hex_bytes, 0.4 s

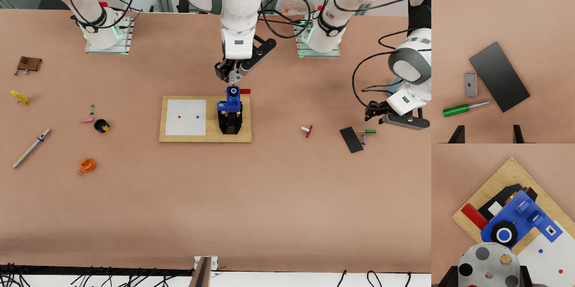R 56 648 462, 0 100 0, -71 0 -70, 61. L 602 803 369, -1 100 0, -97 -1 26, 50. Camera 936, 0 95 32, 100 0 0

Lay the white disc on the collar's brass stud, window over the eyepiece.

8057FF88A800800800C1D8008008008008008006FE
